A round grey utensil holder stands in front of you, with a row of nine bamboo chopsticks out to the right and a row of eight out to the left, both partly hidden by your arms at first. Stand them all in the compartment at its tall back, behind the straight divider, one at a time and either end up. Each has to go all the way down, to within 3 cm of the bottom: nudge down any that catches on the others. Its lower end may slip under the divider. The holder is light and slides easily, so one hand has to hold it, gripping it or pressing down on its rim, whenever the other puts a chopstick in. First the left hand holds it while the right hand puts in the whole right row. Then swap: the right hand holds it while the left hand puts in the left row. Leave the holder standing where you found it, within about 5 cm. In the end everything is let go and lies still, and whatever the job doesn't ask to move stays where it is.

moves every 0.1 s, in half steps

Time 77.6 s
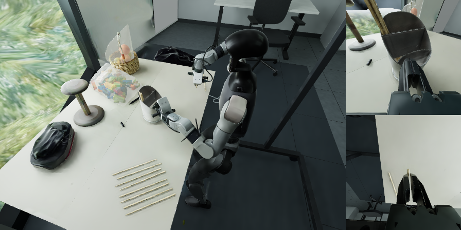C546 R535673476496600504401495516003e579609480 L477662420445522580582499557000e536660353

R433388408466516524498 L501508497
R434388406463516522498 L501508497
R436388405459516524498 L501510497
R436388405455514525498 L501508497
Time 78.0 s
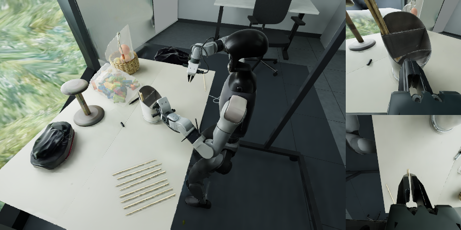C546 R523654460480597484405485527003e574607479 L477662420445522580582499557000e536660353

R434388408455516525498 L501508497
R431386409452516526498 L501508497
R430388413450518527498 L501508497
R427388418448518527498 L501510497
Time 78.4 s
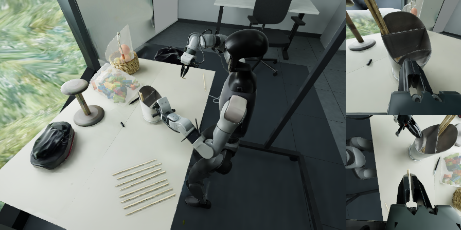C546 R510635444463585461411480541003e564607478 L477662420445522580582499557000e536660353

R426386419446518528498 L501510497
R420386427444518529498e424512472 L501508497
R417386430442518529498e424516466 L501510497
R408386442443520531498 L501508497
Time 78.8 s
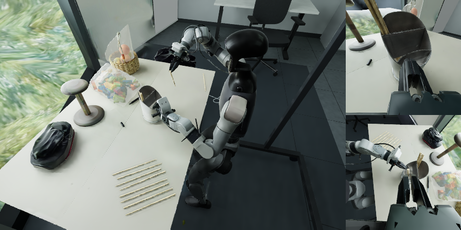C546 R495618430446561442419482557003e550609473 L477662420445522580582499557000e536660353

R402390452441520532498 L501508497
R397400468442518529498 L501508497
R391406482445516530498 L501508497
R400430509457516524498 L501508497
